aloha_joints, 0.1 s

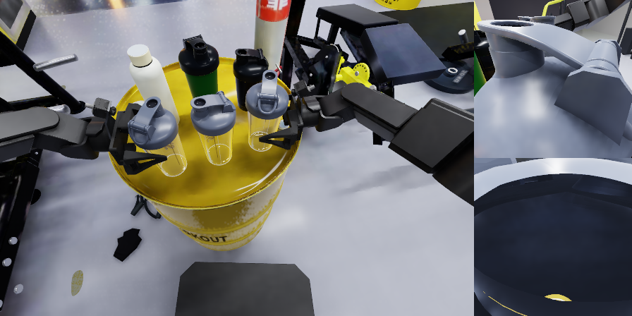R joints -50 25 64 -56 -22 64 -29, 566 -22 91, -10 99 -13, 99 11 2, 98. L joints 55 -60 -87 83 38 -45 36, 491 201 123, 13 -98 -15, -99 -13 -2, 99. Torso joints 20. Base. Camera 218 29 501, 51 2 -86, 2 -100 -1
[0.952, -1.039, -1.516, 1.453, 0.664, -0.792, 0.637, 0.99, -0.873, 0.432, 1.114, -0.982, -0.388, 1.121, -0.509, 0.98, 0.020, 0.000, 0.000, 0.000]

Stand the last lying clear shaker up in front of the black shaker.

[0.952, -1.040, -1.516, 1.443, 0.634, -0.815, 0.676, 1.00, -0.873, 0.432, 1.118, -0.980, -0.380, 1.124, -0.533, 1.00, 0.020, 0.000, 0.000, -0.001]
